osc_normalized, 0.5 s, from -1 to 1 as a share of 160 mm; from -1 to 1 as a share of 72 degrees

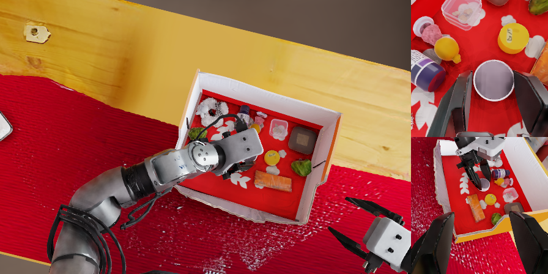R 239 -203 197, 32 78 -54, 95 -29 15, 48. L 333 -42 24, 37 -59 -72, -85 -53 0, 37. Camera 162 3 857, 21 6 -98, 26 -96 0

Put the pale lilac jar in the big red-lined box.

[0.000, 0.000, 0.000, 0.000, 0.000, 0.000, -0.18, 0.003, 0.001, 0.000, 0.001, 0.003, -0.001, -0.28]
